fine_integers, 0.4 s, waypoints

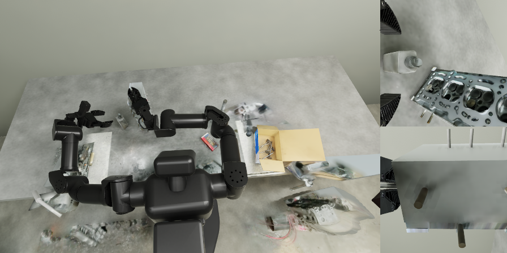R 571 230 394, 90 43 -3, -43 90 1, 7. L 539 432 187, 47 -57 -67, -77 -64 0, 86. Camera -176 -46 1277, 48 -3 -88, -9 -100 -2
57092,22957,39390,-3503,15698,3538,715,53896,43199,18701,23436,-11090,10439,8588

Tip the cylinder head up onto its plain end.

57212,23159,39070,-3728,15688,3520,0,53903,43208,18691,23446,-11082,10430,8704
